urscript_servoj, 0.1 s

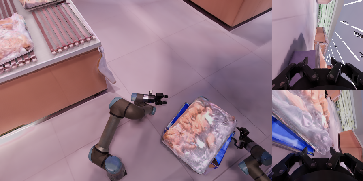R joints 88 -38 46 -125 -40 52, 899 7 256, 31 76 -57, 49 39 78, 88. L joints 118 -36 88 -231 -155 87, 668 539 208, 80 -60 0, 4 5 100, 87. Camera -21 -76 1600, 30 50 -82, 85 -52 -1
servoj([1.5386, -0.6572, 0.7977, -2.1759, -0.7035, 0.9004]) # right
rq_move(0) # right
servoj([2.0643, -0.6337, 1.5278, -4.0323, -2.7095, 1.5267]) # left
rq_move(1) # left

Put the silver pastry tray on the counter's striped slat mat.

servoj([1.5486, -0.6536, 0.8061, -2.1981, -0.7072, 0.9137]) # right
